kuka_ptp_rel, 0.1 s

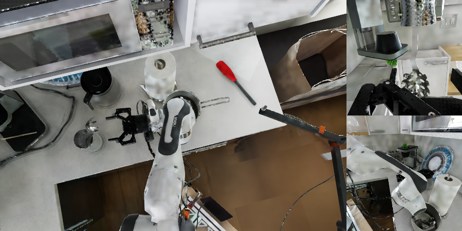R joints -36 21 -18 -114 85 70 -131, 527 -228 220, 59 81 7, -81 58 9, 84. Camera 230 -290 1294, 13 -14 -98, -73 -68 0

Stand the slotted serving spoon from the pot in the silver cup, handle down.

PTP_REL {A1 -0.02, A2 -0.03, A3 -0.02, A4 0.04, A5 -0.06, A6 0.07, A7 0.09}
GRIP(83.9)
